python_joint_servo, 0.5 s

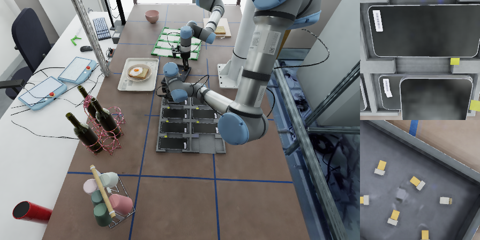R joints 24 -49 86 -86 105 63, 378 -51 24, 0 0 -100, 19 -98 0, 22. L joints -43 -105 -95 -129 -128 -158, 443 277 86, -1 -34 -94, 100 -1 0, 76. Camera 369 1127 995, 3 -58 -82, -100 -4 -1
right.servo_j([0.414, -0.850, 1.506, -1.498, 1.827, 1.093])
right.gripper.move(0.022)
left.servo_j([-0.746, -1.838, -1.658, -2.254, -2.227, -2.766])
left.gripper.move(0.076)

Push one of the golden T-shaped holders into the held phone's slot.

right.servo_j([0.411, -0.847, 1.492, -1.484, 1.825, 1.095])
left.servo_j([-0.747, -1.838, -1.657, -2.255, -2.227, -2.765])
left.gripper.move(0.036)
